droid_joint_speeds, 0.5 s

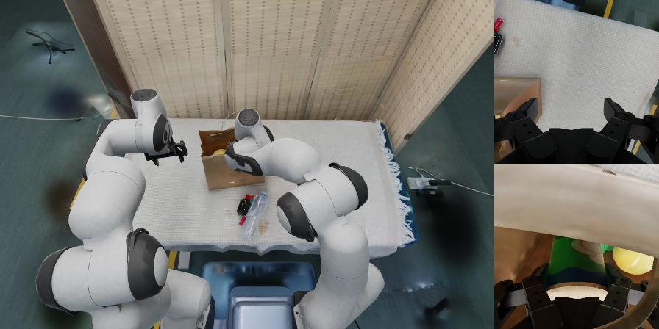R joints 37 22 -11 -111 -5 153 142, 633 58 199, 36 6 -93, -41 91 -9, 64. L joints -10 -19 18 -133 7 114 127, 443 326 330, -1 0 -100, -22 98 1, 79. Camera -131 27 1205, 55 1 -84, 4 -100 1

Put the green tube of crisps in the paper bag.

[0.01, 0.02, 0.00, 0.00, -0.01, 0.00, 0.01, 0.07, 0.00, 0.00, 0.00, 0.00, 0.00, 0.00, 0.00, 0.07]
